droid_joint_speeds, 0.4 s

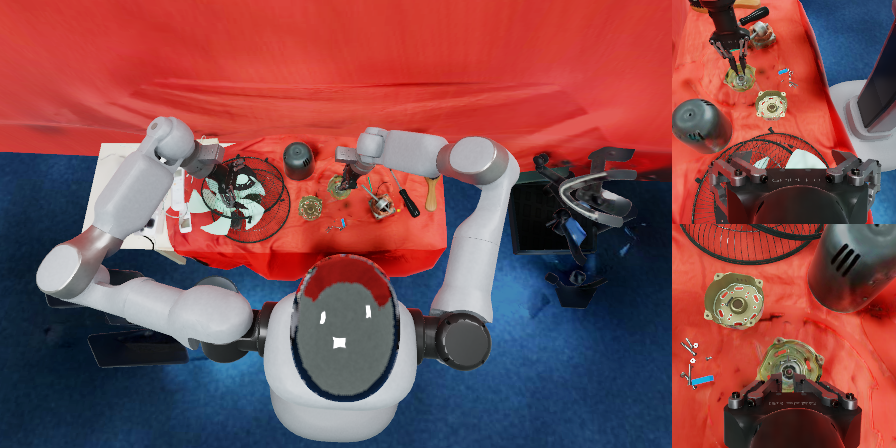R joints -149 -80 73 76 71 -23 -32, 496 14 27, -2 29 -96, 100 3 -1, 14. L joints 12 -12 25 -102 -21 19 84, 389 271 208, -4 -47 -88, -100 9 0, 100. Camera -33 10 1287, 30 1 -95, 5 -100 0

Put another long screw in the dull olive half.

[0.22, 0.12, 0.06, 0.35, 0.08, -0.14, 0.08, 0.86, 0.00, 0.00, 0.00, 0.00, 0.00, 0.00, 0.00, 0.02]
